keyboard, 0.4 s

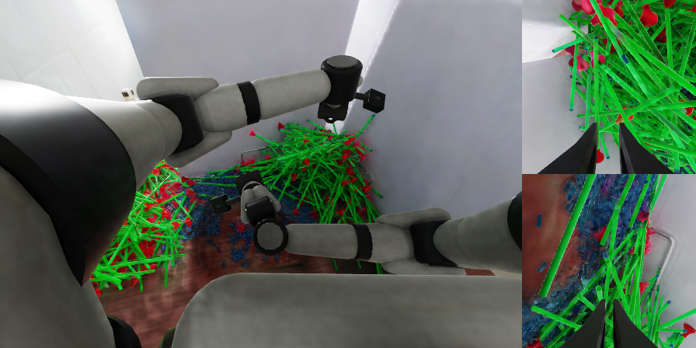R -26 474 407, -9 67 74, -34 -72 61, 5. L 196 312 526, 21 86 46, -23 50 -83, 16. Base. Camera 594, 0 72 70, 100 0 0

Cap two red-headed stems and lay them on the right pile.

R> a1 f5 k5 e2 L> a3 r17 s17
